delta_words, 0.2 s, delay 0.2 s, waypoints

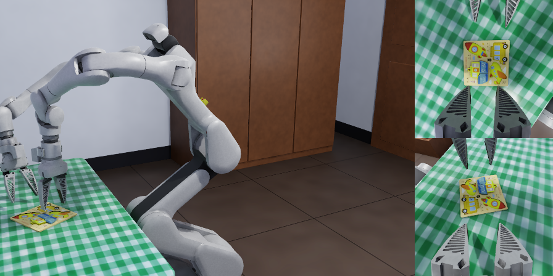R -732 795 1742, 29 91 -30, -71 -1 -71, 88. L -569 759 1603, -4 100 -4, 57 6 82, 75. Base. Camera 839, 0 30 95, 100 0 0

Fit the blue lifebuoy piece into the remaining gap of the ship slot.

R right 0 tipaway 0 open 2 L right 7 up 1 near 7 ccw 1 open 5 B500500500
